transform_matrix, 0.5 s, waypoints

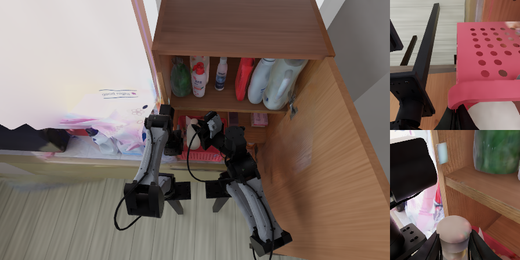R 180 -4 289, 72 68 -16, 68 -73 -6, 24. L 140 67 145, -2 -31 -95, 99 -10 1, 3. Camera -196 11 972, 46 -1 -89, -5 -100 -1
right matrix: 0.162 0.680 0.715 0.180 0.065 -0.731 0.680 -0.004 0.985 -0.064 -0.162 0.289; gripper: 0.024
left matrix: 0.101 0.995 -0.022 0.140 0.946 -0.103 -0.308 0.067 -0.308 0.011 -0.951 0.145; gripper: 0.003

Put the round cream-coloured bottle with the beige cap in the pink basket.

right matrix: 0.166 0.639 0.751 0.201 0.104 -0.769 0.631 0.010 0.981 -0.027 -0.194 0.219; gripper: 0.014
left matrix: 0.104 0.994 -0.021 0.140 0.944 -0.106 -0.311 0.067 -0.312 0.013 -0.950 0.146; gripper: 0.000
